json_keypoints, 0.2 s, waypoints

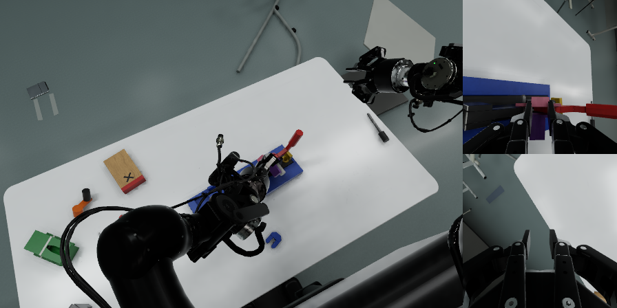R 484 -365 206, 70 5 -71, -63 51 -59, 29. L 407 -67 100, 51 -57 -64, 8 -71 70, 22. Camera 136 167 847, 40 -20 -89, -45 -89 0
{"right": {"points": [399.2, -370.2, 291.7, 499.0, -377.1, 221.0, 468.0, -352.1, 192.0]}, "left": {"points": [346.2, 2.2, 176.9, 408.5, -81.7, 114.2, 405.3, -51.6, 84.9]}}

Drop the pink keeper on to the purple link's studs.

{"right": {"points": [399.2, -369.9, 291.6, 499.2, -377.1, 221.1, 467.9, -351.9, 191.7]}, "left": {"points": [346.7, 0.0, 173.7, 408.1, -76.0, 103.3, 406.5, -61.7, 89.4]}}
